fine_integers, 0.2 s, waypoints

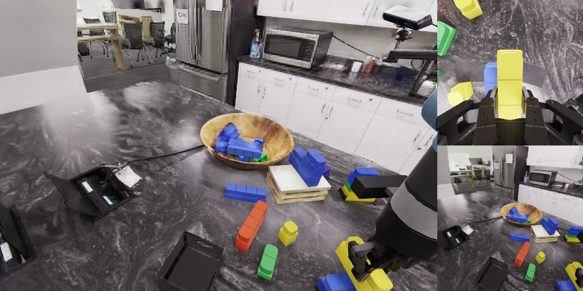R 268 278 124, 0 0 -100, -80 -60 0, 29. Camera 416 580 509, 41 -71 -57, -85 -53 4
26838,27764,12391,-28101,14021,30,2882

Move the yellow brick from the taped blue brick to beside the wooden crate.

26935,27825,13408,-28011,14103,-7,78
